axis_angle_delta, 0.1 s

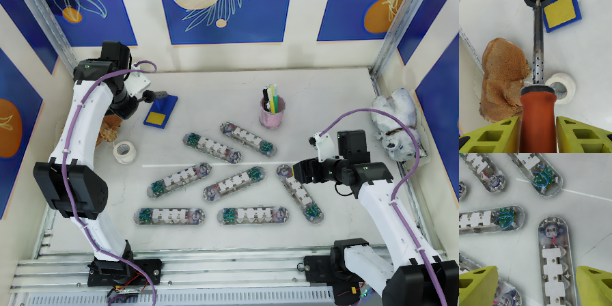R 253 -213 145, 48 46 -75, 38 -87 -30, 59. L 409 305 241, 38 20 -90, -53 -76 -39, 25. Camera -164 -6 956, 50 1 -86, -2 -100 -2

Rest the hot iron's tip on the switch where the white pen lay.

right rotation: 0.33 0.41 0.85 0.1; gripper: 6.0
left position: 0.2 -0.1 -0.5; rotation: -0.01 1.00 -0.01 0.7; gripper: 0.0
